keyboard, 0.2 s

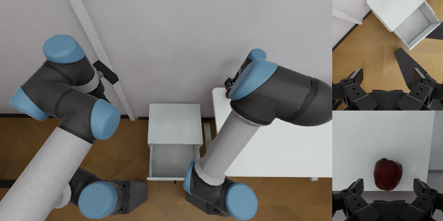R 425 892 552, 0 100 0, -100 0 0, 85. L -231 582 279, 1 100 -2, 73 -2 -68, 85. Camera 983, 1 91 41, 100 -1 0

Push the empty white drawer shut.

R> f1
